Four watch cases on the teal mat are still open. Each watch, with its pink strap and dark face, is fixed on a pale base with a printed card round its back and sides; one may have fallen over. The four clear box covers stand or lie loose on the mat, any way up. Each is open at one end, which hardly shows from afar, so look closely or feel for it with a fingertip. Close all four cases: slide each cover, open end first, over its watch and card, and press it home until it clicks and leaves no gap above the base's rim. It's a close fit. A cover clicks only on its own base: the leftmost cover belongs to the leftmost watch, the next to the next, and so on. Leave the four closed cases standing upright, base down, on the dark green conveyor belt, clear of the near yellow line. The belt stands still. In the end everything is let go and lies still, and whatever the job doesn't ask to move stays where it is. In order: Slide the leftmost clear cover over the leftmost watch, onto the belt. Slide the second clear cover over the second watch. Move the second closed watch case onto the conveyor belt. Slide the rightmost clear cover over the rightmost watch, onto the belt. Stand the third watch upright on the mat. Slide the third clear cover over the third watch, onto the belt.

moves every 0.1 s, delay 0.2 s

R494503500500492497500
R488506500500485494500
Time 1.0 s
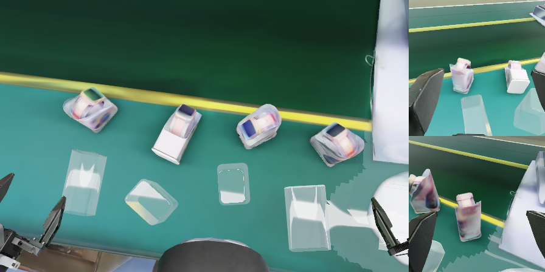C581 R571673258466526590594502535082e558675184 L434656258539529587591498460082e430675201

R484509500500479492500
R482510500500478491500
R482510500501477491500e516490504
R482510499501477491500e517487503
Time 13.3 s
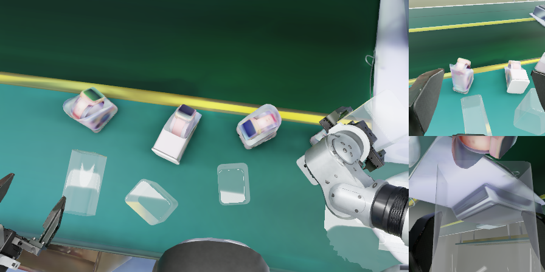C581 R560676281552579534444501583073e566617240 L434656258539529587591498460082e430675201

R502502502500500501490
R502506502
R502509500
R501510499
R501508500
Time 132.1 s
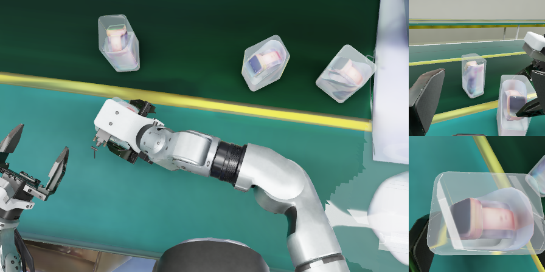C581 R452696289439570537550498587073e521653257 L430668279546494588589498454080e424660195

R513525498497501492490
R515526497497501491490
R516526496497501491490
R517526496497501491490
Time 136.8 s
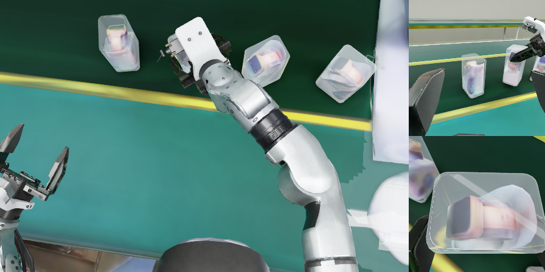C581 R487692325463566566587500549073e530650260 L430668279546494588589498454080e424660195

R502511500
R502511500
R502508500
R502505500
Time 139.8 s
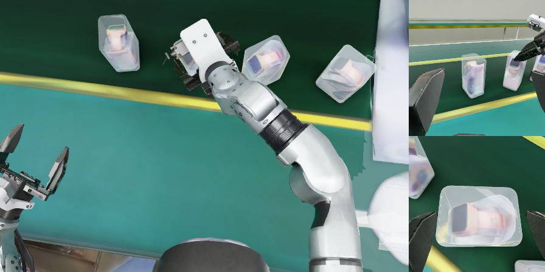C581 R490689324465565567587496550081e535649261 L430668279546494588589498454080e424660195

R499450477
R497463482
R496482489498499502500
R498496496
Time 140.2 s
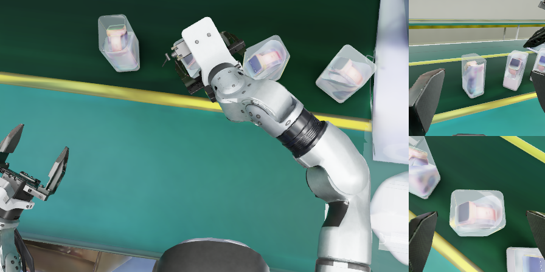C581 R491676319465565567587496549081e540646261 L430668279546494588589498454080e424660195

R499497499
R499497500
R498497500
R499498500
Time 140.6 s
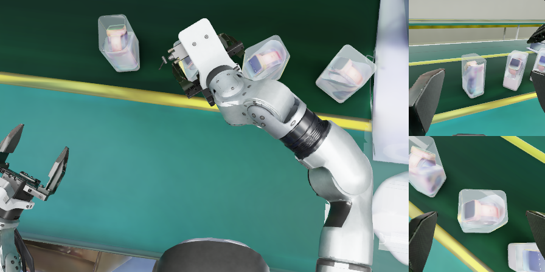C581 R491674317465566566587496550081e541644261 L430668279546494588589498454080e424660195

hold
hold
hold
hold
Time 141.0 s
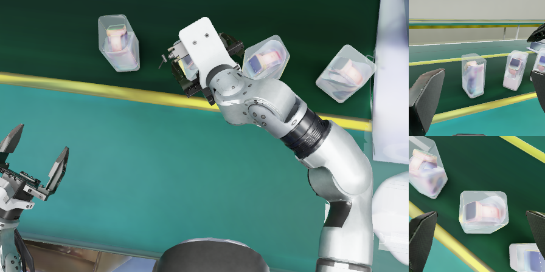C581 R490673317464566566587498550081e541644261 L430668279546494588589498454080e424660195

hold
hold
hold
hold
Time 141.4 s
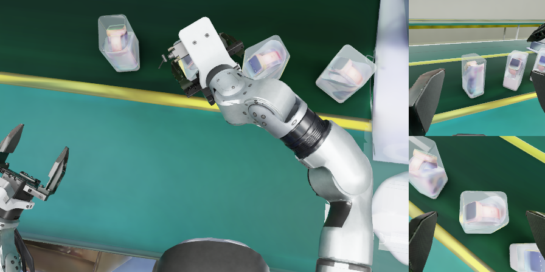C581 R490673317464566566587498550081e541644261 L430668279546494588589498454080e424660195

hold
hold
hold
hold
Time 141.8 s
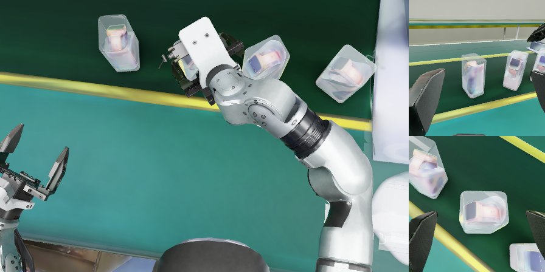C581 R490673317464566566587498550081e541644261 L430668279546494588589498454080e424660195

hold
hold
hold
hold
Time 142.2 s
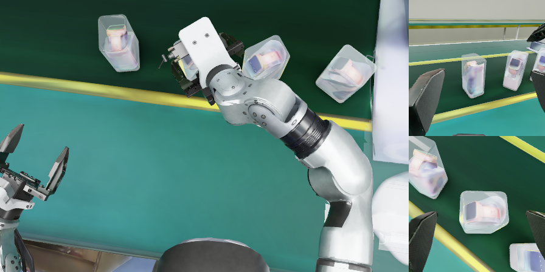C581 R490673317464566566587498550081e541644261 L430668279546494588589498454080e424660195

done
